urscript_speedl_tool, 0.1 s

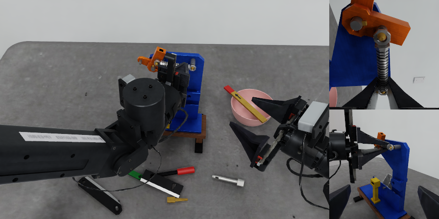R 155 406 358, -75 0 66, 66 1 75, 79. L 41 379 457, 40 2 92, 6 -100 -1, 10. Camera 618, 0 74 67, 100 0 0

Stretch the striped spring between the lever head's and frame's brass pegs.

speedl(in_tool([0.000, 0.000, 0.000, 0.00, 0.00, 0.00]), a=5) # right
rq_move(27) # right
speedl(in_tool([0.003, 0.003, 0.014, -0.01, 0.24, 0.02]), a=5) # left
rq_move(255) # left
